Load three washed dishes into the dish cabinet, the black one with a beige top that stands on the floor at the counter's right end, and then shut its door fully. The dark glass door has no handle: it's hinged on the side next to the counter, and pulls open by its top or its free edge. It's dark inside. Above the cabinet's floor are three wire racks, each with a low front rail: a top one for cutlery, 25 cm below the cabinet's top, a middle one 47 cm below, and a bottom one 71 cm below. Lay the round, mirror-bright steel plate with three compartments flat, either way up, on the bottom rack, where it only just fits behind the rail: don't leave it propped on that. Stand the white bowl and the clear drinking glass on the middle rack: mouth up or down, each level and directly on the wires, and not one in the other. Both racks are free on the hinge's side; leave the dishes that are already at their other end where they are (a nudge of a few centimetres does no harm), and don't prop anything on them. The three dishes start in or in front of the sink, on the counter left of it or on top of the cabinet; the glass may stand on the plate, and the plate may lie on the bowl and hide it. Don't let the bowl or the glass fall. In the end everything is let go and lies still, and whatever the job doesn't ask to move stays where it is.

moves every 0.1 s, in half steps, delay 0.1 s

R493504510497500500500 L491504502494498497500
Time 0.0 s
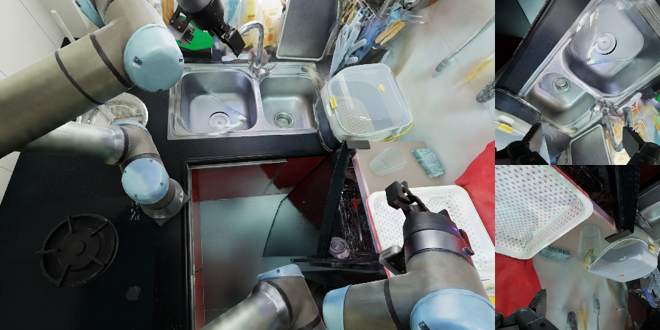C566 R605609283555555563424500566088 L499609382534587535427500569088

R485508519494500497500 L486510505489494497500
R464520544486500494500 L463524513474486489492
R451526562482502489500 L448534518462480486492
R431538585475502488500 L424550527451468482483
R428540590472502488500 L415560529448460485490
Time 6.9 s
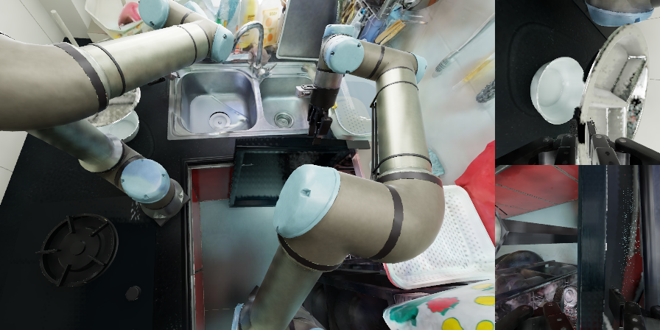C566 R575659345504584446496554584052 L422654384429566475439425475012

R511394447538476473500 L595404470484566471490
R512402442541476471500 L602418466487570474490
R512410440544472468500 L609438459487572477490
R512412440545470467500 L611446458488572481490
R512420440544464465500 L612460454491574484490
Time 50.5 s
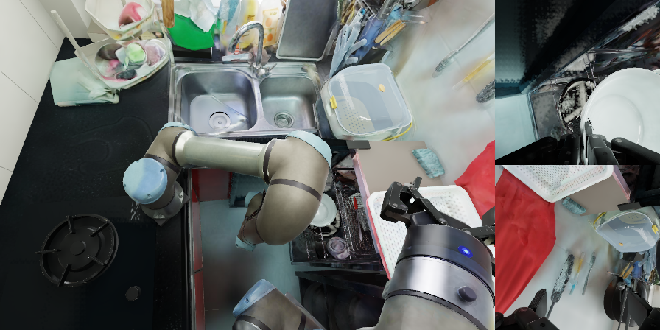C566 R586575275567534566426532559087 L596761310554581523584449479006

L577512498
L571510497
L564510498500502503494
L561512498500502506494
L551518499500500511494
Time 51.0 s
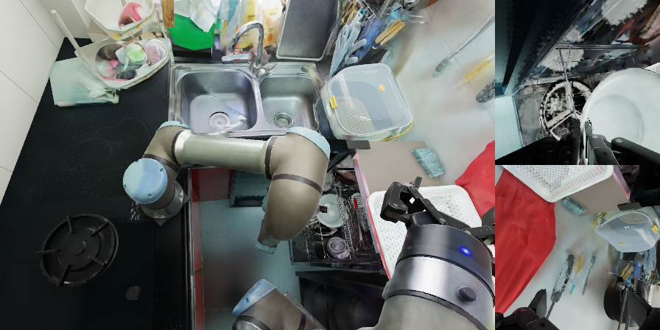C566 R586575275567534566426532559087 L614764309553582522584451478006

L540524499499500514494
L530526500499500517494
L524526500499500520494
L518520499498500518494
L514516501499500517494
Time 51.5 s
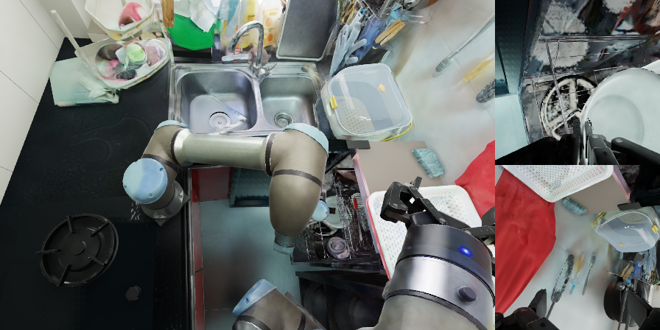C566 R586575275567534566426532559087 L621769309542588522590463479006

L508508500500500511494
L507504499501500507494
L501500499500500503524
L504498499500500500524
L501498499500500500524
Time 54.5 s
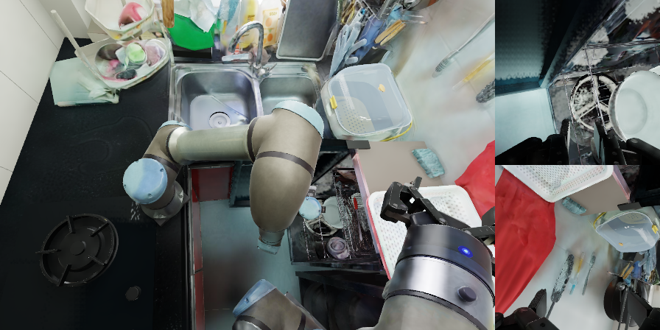C566 R586575275567534566426532559087 L594751307536591522593467484030

L416386501472444499493
L431386501469436499493
L455386501470428500491
L462388503473428500500
L472390502476428500495
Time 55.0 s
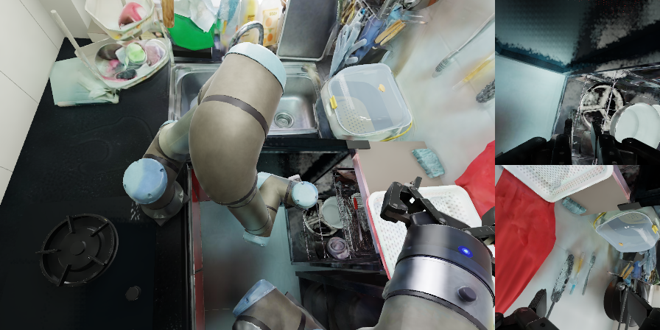C566 R586575275567534566426532559087 L579725307526595516587470539021

L476390500477428499500
L480390502477428499495
L483392502479426501500
L484392506479426501495
L484394506479426501500
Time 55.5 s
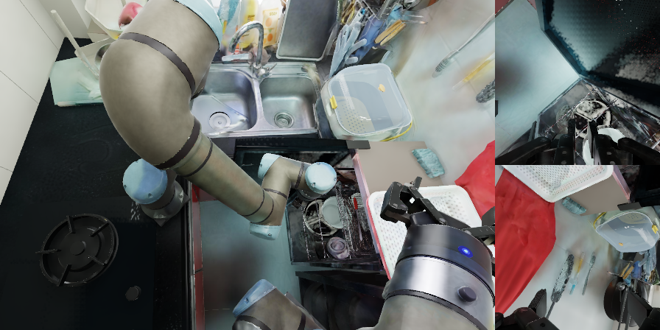C566 R586575275567534566426532559087 L574701308517598512550481585016

L484396512479428501495
L484398512479428501500
L485402519477426502495
L485404522477426502500
L485412530476428503495
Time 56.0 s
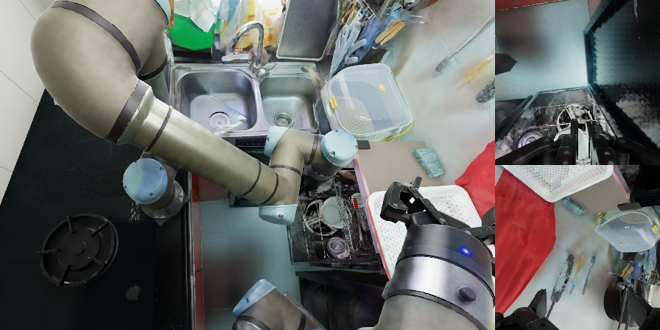C566 R586575275567534566426532559087 L570678312511599503494498600009

L484414533476428503500
L484422539476428503495
L484424542476428503500
L482434549474428505500
L484438553474428505500
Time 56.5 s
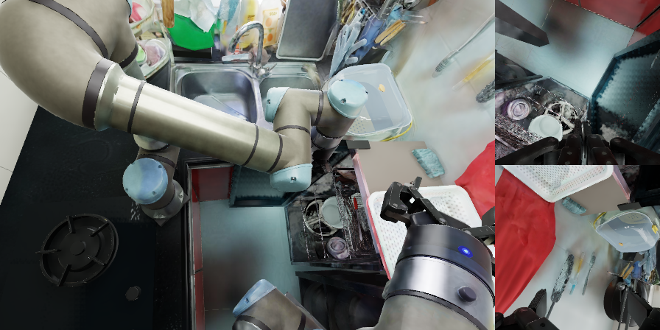C566 R586575275567534566426532559087 L566662320510599491446513583004

L485450560476428506500
L483456564476428506500
L481468571476428509490
L481474574474428510497
L483486579474430510497
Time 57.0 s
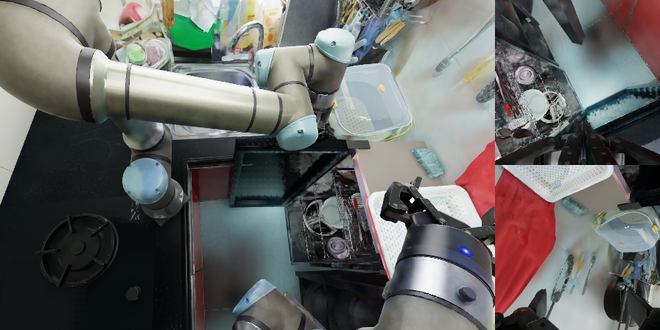C566 R586575275567534566426532559087 L562652334513597478409521536002

L483494579473430509500
L481508577471430510500
L483514576470430511500
L483534570467432511500
L483546564464434511500
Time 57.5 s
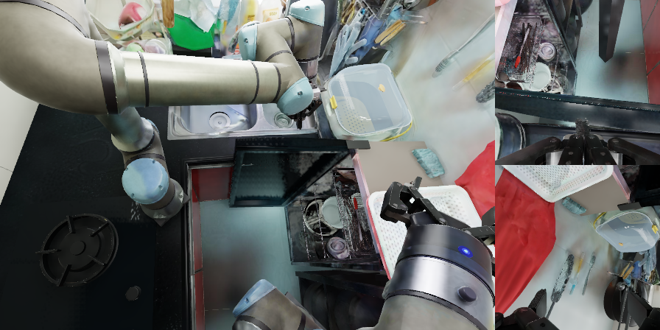C566 R586575275567534566426532559087 L557652351521592466404514478000

L486580535464446508500
L490600509469456507500
L494596481481476503500
L498574474491488502500
L500544476
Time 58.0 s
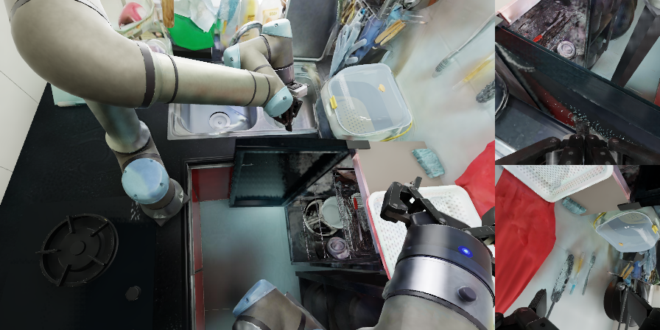C566 R586575275567534566426532559087 L555671355531584455417500444000

L502530482
L502512493
L502506496
hold
hold
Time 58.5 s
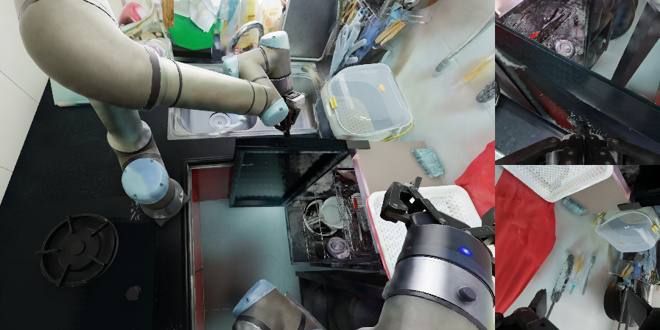C566 R586575275567534566426532559087 L555675353530584455418499443000

L502502493
L502502487
L501502469501496499500
L500498459501492499500
L500498438501482499500
L503498427500476500500
L510500407500470500500
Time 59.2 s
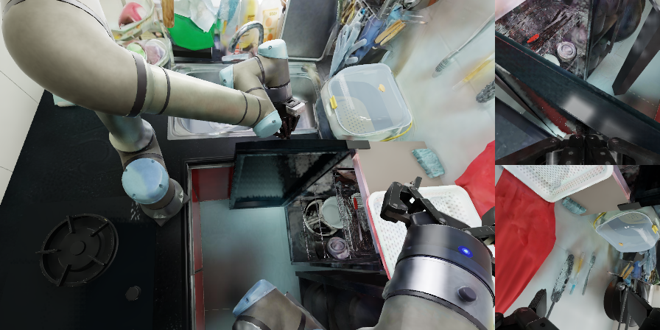C566 R586575275567534566426532559087 L555675342535584458423500436000

L517500406500468500500
L524500402500466500500
L531498406500466500500
L541498408500464500500
L549498411500464500500
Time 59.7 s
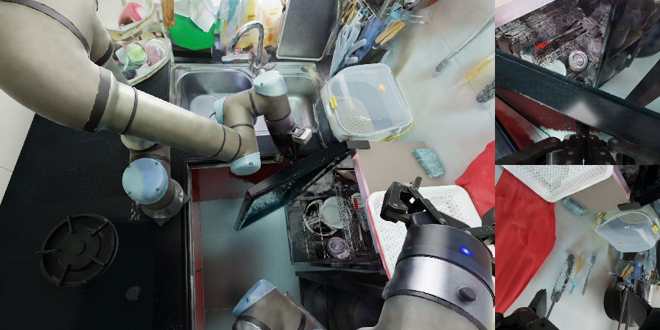C566 R586575275567534566426532559087 L560675321544584469443500418000

L557500415499464499500
L563500421499466499500
L570500428500466500500
L576500432500466500500
L583498440501466499500
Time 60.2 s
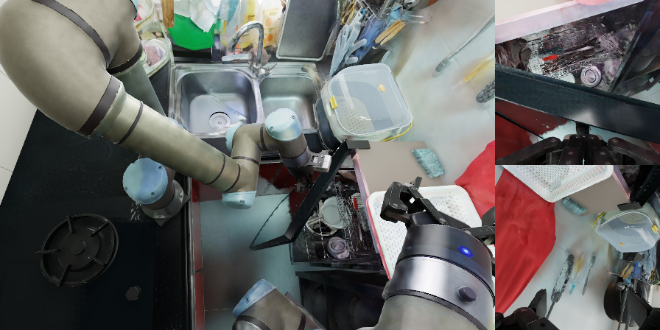C566 R586575275567534566426532559087 L573675305551584481466500406000

L587500444501466499500
L591498454500466500500
L594500460500464500500
L587500474500468500500
L579502479500472500500
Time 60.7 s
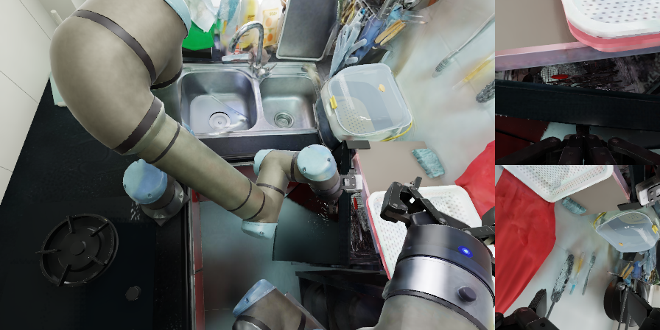C566 R586575275567534566426532559087 L595675294554584498495500400000

L556502490500482500500
L537502493500488500500
L520500498
L516500496
L510500499500498500500
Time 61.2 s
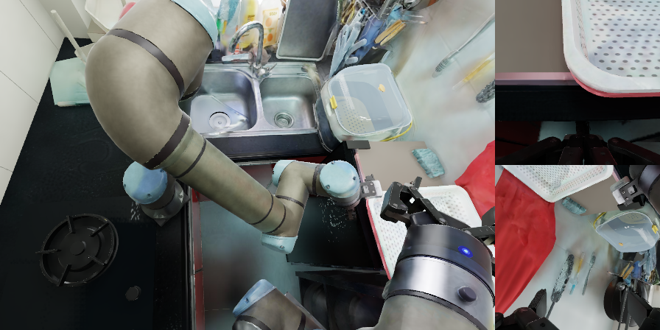C566 R586575275567534566426532559087 L603675293554584502505500400000

L507502499
hold
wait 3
L494498500
L486494499
L466488499
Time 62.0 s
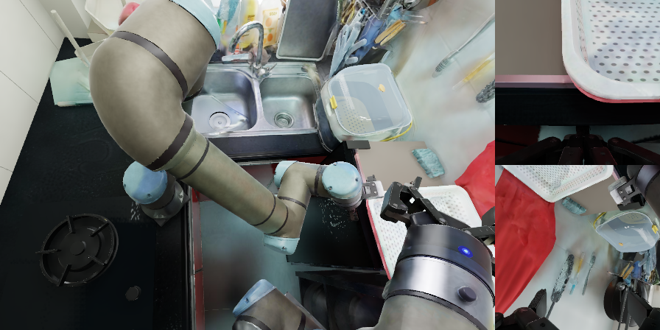C566 R586575275567534566426532559087 L603675293554584503506500400000

L453482497
L443474498500500500529
L445470496500500500529
L441464497500500500540
L441460497500500500540
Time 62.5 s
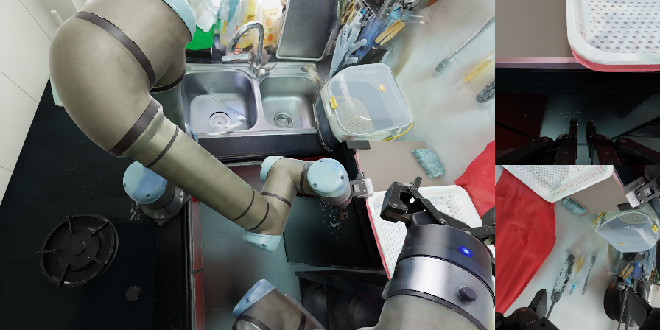C566 R586575275567534566426532559087 L592670292554584503506500400026

L446462498500500500540
L453466497500500500540
L468478497500500500536
L477484499500500500523
L490494501500500500510
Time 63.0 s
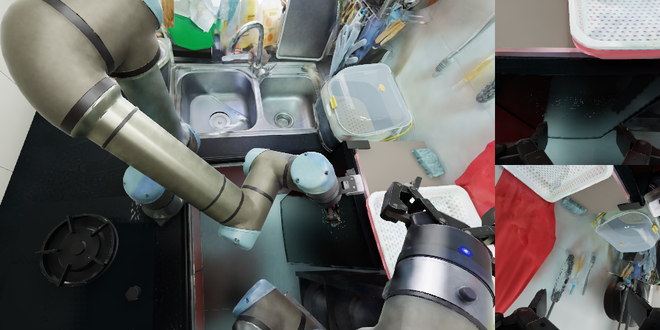C566 R586575275567534566426532559087 L582663292554584503506500400086

L494496500
hold
hold
hold
hold
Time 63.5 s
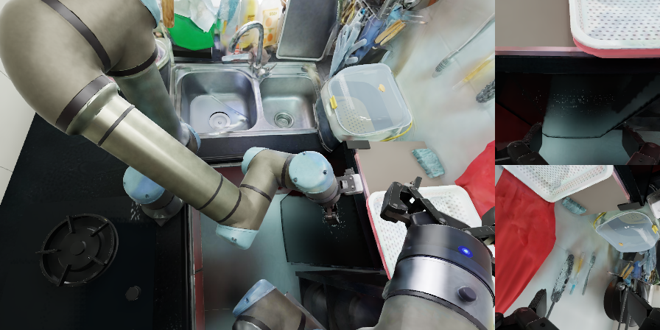C566 R586575275567534566426532559087 L582662292554584503506500400087

hold
hold
hold
hold
hold
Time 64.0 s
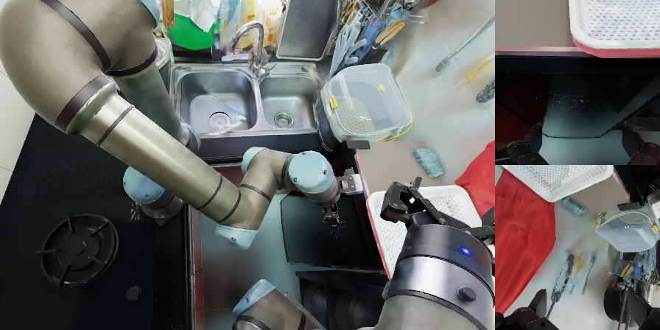C566 R586575275567534566426532559087 L582662292554584503506500400087

hold
hold
hold
hold
hold
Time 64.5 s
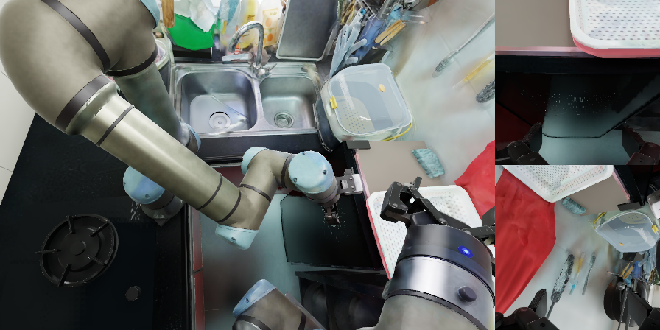C566 R586575275567534566426532559087 L582662292554584503506500400087

done
